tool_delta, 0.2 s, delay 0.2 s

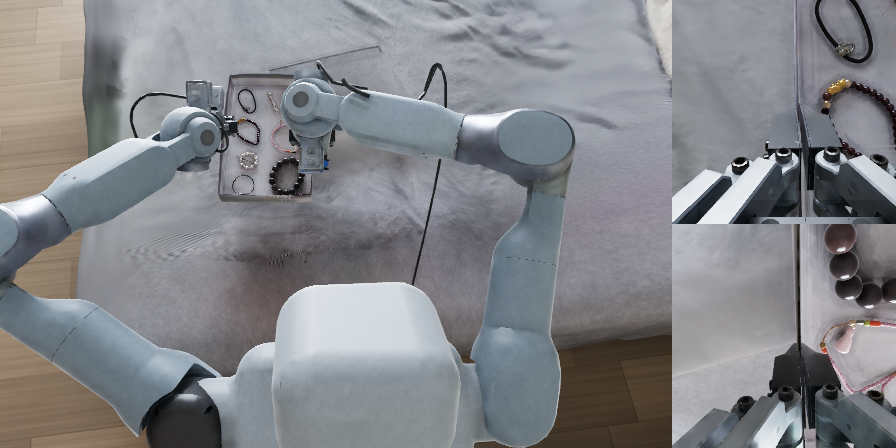R -45 1021 559, -3 96 29, -100 -3 1, 2. L -242 1012 613, -1 82 58, 100 2 0, 3. Camera 1107, 1 94 35, 100 -1 0

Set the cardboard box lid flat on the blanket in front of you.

R583461473510498523498 L463555475484501520497
